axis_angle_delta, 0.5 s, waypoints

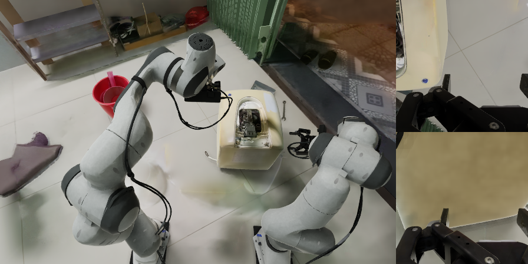R 483 -416 165, 27 89 -36, 96 -26 9, 88. L 494 61 515, 26 0 -96, 1 100 1, 88. Camera -111 41 1218, 52 4 -86, 4 -100 -2

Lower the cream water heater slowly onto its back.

done
